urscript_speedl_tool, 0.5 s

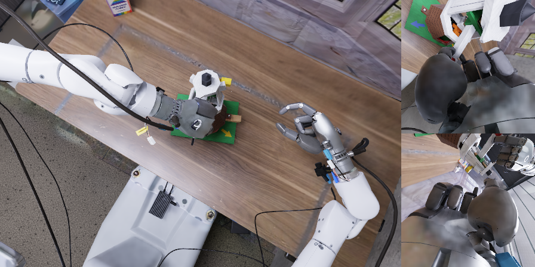R 209 638 188, -95 18 26, -26 2 -97, 24, tips -36 -149 236, -34 -181 237, -13 -152 139, 9 -147 136, 26 -157 126. L -5 703 205, 13 89 44, 97 -2 -25, 14, tips -33 147 234, -33 169 234, -12 143 142, 9 141 144, 23 151 131. Camera 956, 0 97 23, 100 0 0

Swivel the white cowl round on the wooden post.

speedl(in_tool([-0.002, 0.001, -0.001, 0.00, 0.00, 0.00]), a=5) # right
rq_move(182) # right
set_thumb([0.000, 0.000, 0.000]) # right
set_index([0.000, 0.000, 0.000]) # right
set_middle([0.000, 0.000, 0.000]) # right
set_ring([0.000, 0.000, 0.000]) # right
set_little([0.000, 0.000, 0.000]) # right
speedl(in_tool([0.007, 0.053, 0.005, 0.27, 0.02, -0.54]), a=5) # left
rq_move(255) # left
set_thumb([0.000, 0.000, 0.000]) # left
set_index([0.000, 0.000, 0.000]) # left
set_middle([0.000, 0.000, 0.000]) # left
set_ring([0.000, 0.000, 0.000]) # left
set_little([0.000, 0.000, 0.000]) # left
